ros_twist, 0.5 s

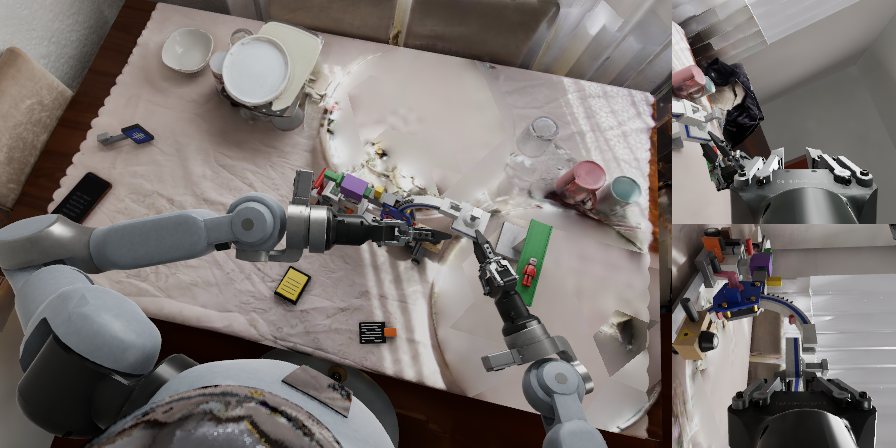R 467 -130 203, 69 73 -3, 4 1 100, 19. L 375 -58 357, 43 -90 -6, -33 -22 92, 28. Camera 100 -12 1011, 31 16 -94, 46 -89 0

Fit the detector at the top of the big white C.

right_twist: {linear: {x: -0.004, y: 0.021, z: -0.001}, angular: {x: 0.00, y: 0.00, z: 0.00}}
right_gripper: {position: 0.000}
left_twist: {linear: {x: 0.000, y: 0.000, z: 0.000}, angular: {x: 0.00, y: 0.00, z: 0.00}}
left_gripper: {position: 0.029}
